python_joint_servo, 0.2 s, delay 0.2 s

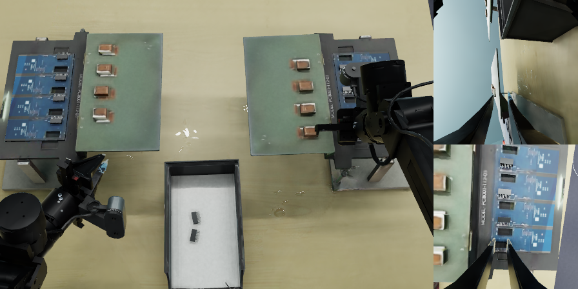R joints 6 96 79 -49 2 4, 398 -270 127, 40 1 -92, 2 -100 0, 19. L joints -13 67 20 30 16 92, 338 177 136, 84 -47 -28, -26 10 -96, 24. Camera 2 -23 958, 41 0 -91, -2 -100 -1
right.servo_j([0.108, 1.669, 1.385, -0.850, 0.038, 0.072])
right.gripper.move(0.019)
left.servo_j([-0.218, 1.163, 0.353, 0.524, 0.276, 1.606])
left.gripper.move(0.024)

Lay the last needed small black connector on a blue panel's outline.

right.servo_j([0.107, 1.661, 1.384, -0.878, 0.046, 0.077])
right.gripper.move(0.006)
left.servo_j([-0.236, 1.177, 0.331, 0.602, 0.276, 1.649])
